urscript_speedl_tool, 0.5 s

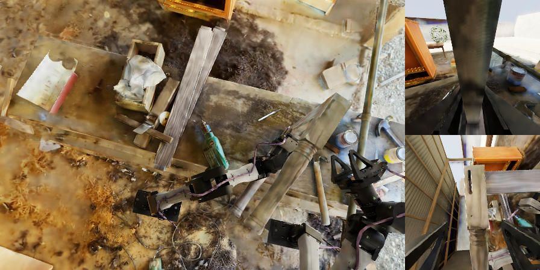R 416 696 96, -40 2 92, 0 100 -2, 88. L 380 969 233, 60 12 79, 79 0 -61, 27. Camera 1138, 0 97 23, 100 0 0

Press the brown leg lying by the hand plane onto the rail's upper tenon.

speedl(in_tool([0.000, 0.000, 0.001, -0.01, 0.00, 0.00]), a=5) # right
rq_move(1) # right
speedl(in_tool([0.000, 0.000, 0.000, 0.00, 0.00, 0.00]), a=5) # left
rq_move(192) # left
